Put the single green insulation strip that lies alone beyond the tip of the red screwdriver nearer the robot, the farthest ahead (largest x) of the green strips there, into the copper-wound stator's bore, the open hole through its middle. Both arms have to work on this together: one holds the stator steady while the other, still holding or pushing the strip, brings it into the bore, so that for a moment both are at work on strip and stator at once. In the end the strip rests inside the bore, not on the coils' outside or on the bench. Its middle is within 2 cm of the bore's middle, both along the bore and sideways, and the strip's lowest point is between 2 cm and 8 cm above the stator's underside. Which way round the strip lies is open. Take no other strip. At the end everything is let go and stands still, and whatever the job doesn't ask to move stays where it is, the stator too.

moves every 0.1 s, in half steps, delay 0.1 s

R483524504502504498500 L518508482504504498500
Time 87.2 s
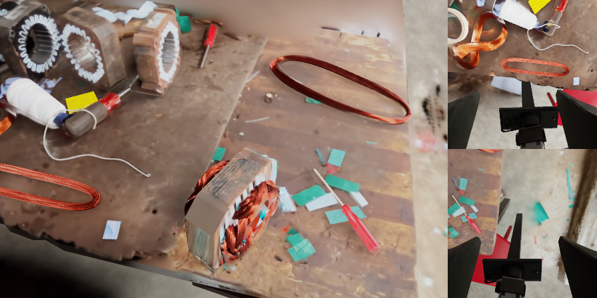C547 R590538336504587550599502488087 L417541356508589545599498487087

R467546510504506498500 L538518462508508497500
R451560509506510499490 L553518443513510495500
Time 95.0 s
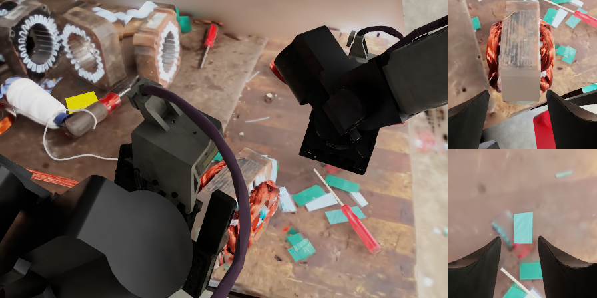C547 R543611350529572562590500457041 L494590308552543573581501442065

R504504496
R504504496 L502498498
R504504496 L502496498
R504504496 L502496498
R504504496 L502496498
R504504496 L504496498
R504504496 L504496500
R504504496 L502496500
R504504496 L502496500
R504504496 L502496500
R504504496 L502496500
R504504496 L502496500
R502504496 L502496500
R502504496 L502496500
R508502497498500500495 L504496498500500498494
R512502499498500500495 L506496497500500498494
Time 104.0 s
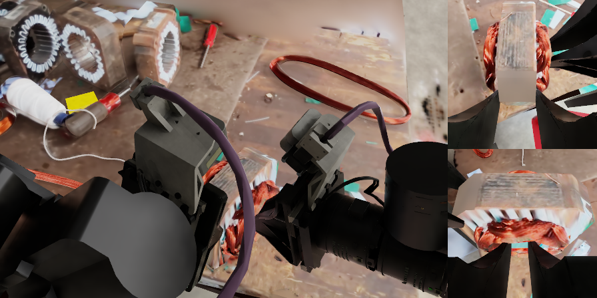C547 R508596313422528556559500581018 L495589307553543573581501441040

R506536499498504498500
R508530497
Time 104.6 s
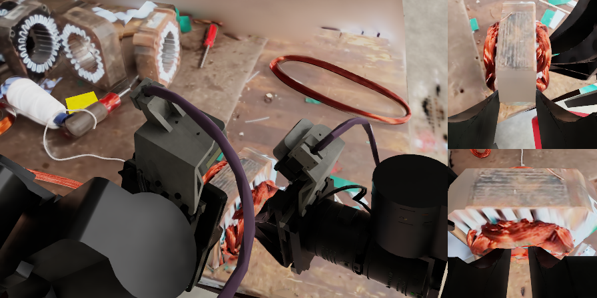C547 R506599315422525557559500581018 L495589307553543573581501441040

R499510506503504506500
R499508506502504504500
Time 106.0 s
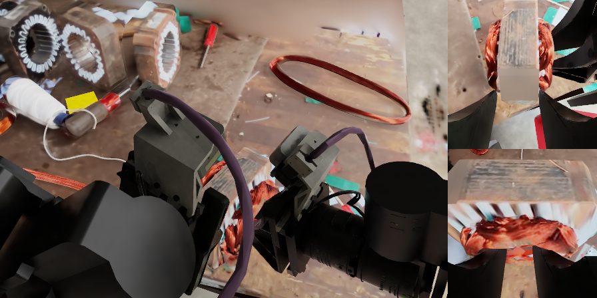C547 R506602315422526557559499581028 L494590308552544574581503441056

R546490471487504487500 L512488497497500492500
R550486465487504487500 L502480484497500494500
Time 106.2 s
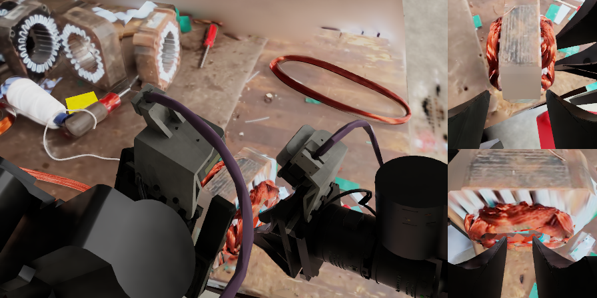C547 R510602312424533556559499581028 L494591308551544574581504441064

R546478467489506489500 L495472475497500494500
R529470479494504495500 L499464476497498490500
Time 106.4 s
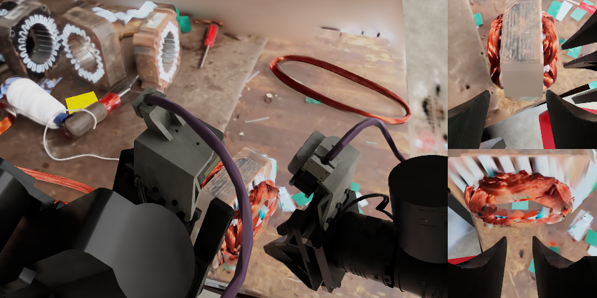C547 R515602309426541554559499581028 L492592307550546573580507441064

R517472488496504500500 L507446477496494479500
R517484490496504498500 L506440479496492477500
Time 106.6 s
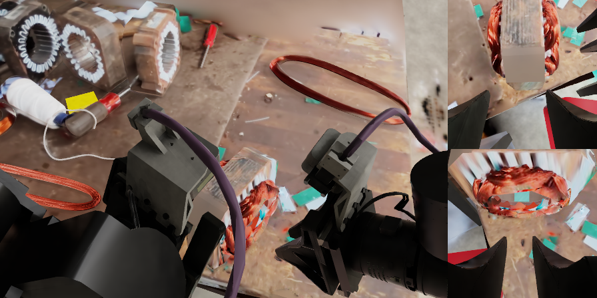C547 R517599307426542553558499581028 L490592305550547572579509439064

R517494488494504495500 L506440479496492477500
R515494492496504496500 L510442483497492475500
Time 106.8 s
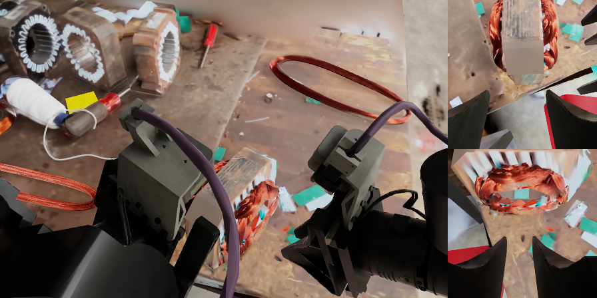C547 R519598305427543553558500581028 L489590303550548572579510439064

R511494493496504498500 L512446485497492475500
R508496497 L511450489498492478500
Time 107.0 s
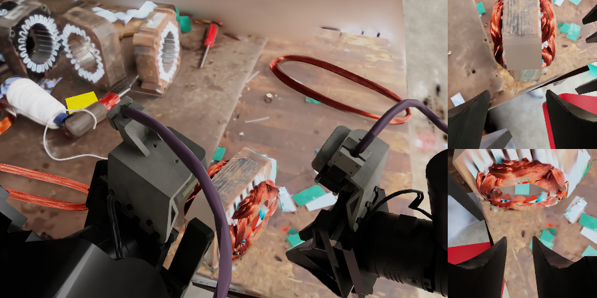C547 R520598305427545552558500581028 L488589301550547572579509439064

R504498498 L511450489498494480500
L509450489498494480500
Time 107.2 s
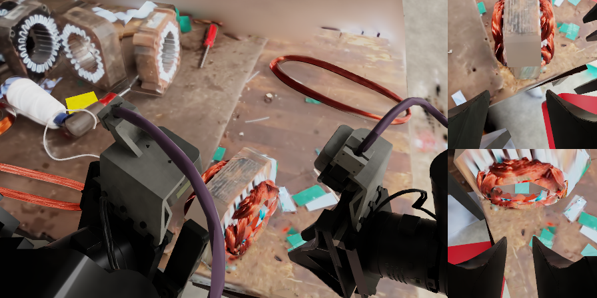C547 R520597304427545552558500581028 L487588300550547573579508440064

R504502500 L510450487498494480500
R504502500 L513454491496494479500
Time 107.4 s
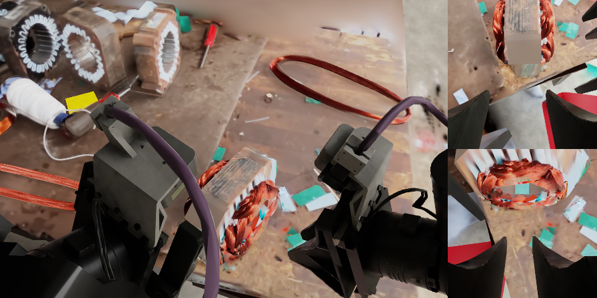C547 R520597304427545552558500581028 L487587299550547573579509440064

R504502500 L517458496496494479500
L516462498498494482500
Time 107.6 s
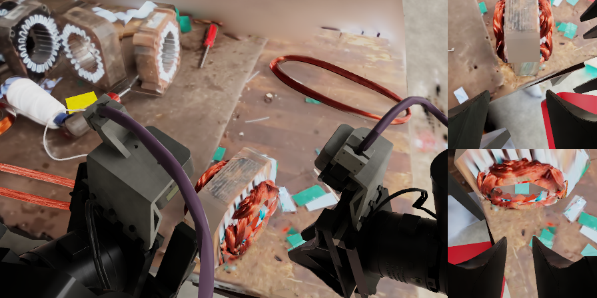C547 R520597304428545552559500581028 L486586299551546573580508440064

L516462498498494484500
L516464498498494484500
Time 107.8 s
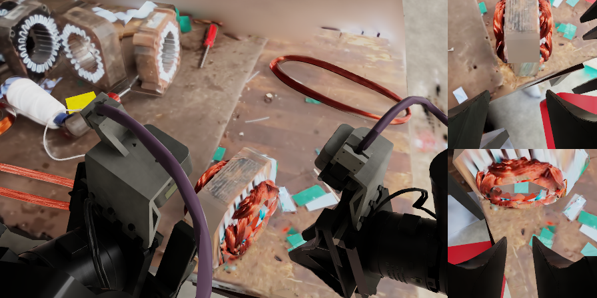C547 R520597304428545553559500580028 L486586299551546573580507440064

L516464498498496484500
L510474499499496488500
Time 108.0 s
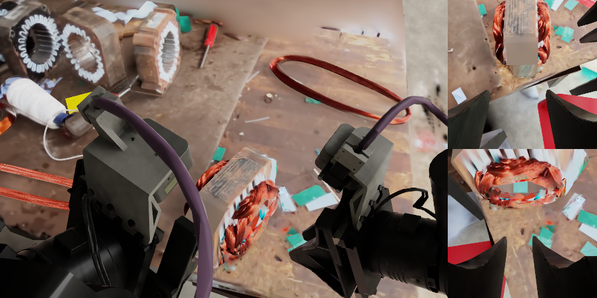C547 R520597305429545553560500580028 L487584298551545573581505441064

L506482501499498492500
L504490500
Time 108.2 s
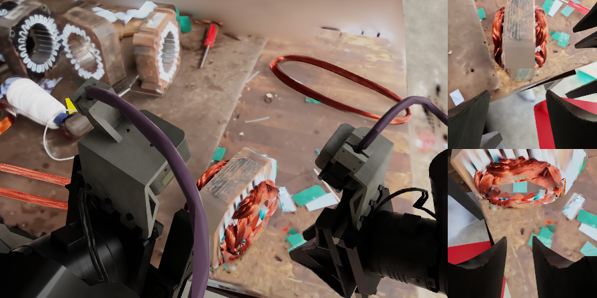C547 R520597305429546553560500580028 L488582298552544573581502442064

L502496500
hold
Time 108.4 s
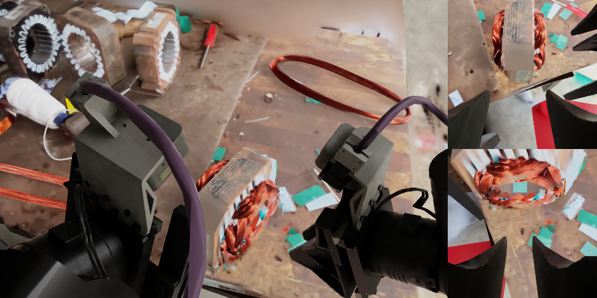C547 R520597305429546553560500580028 L488582298552543574581501442064

hold
hold
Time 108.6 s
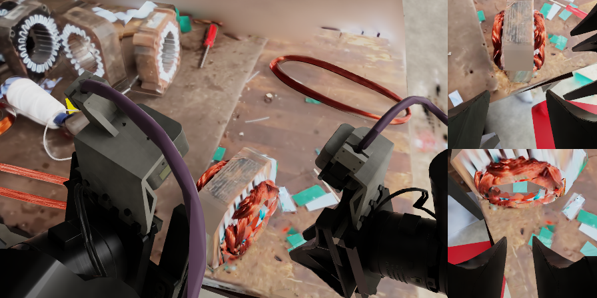C547 R520597305429546553560500580028 L488581298552543574581501442064

hold
hold
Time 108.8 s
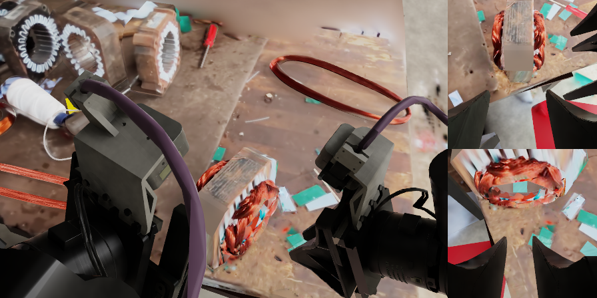C547 R520597305429546553560500580028 L488581298552543574581501442064

hold
hold
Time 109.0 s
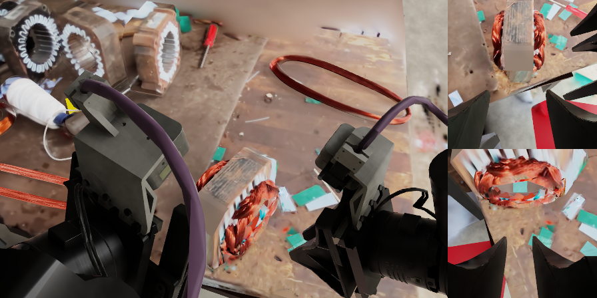C547 R520597305429546553560500580028 L488581298552543574581501442064

hold
hold
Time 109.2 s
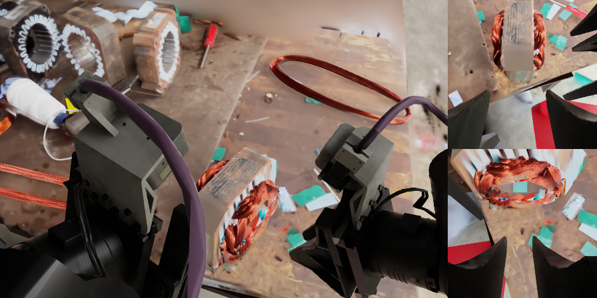C547 R520597305429546553560500580028 L488581298552543574581501442064

hold
hold
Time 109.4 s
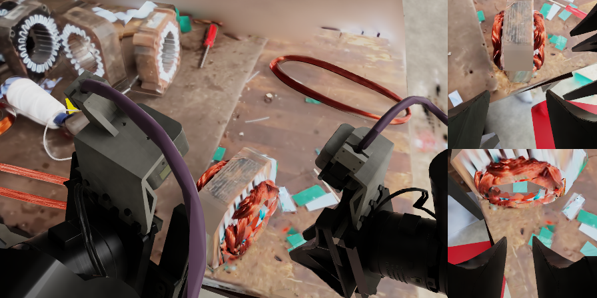C547 R520597305429546553560500580028 L489581298552543574581501442064

hold
hold
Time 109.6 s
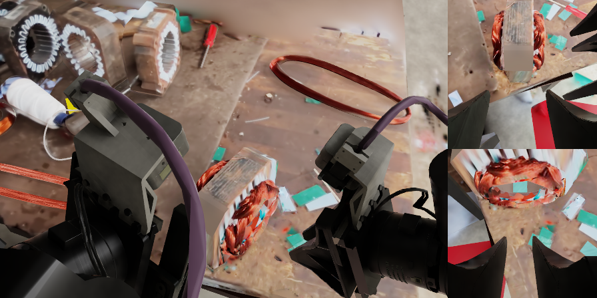C547 R520597305429546553560500580028 L489581298552543574581501442064

done
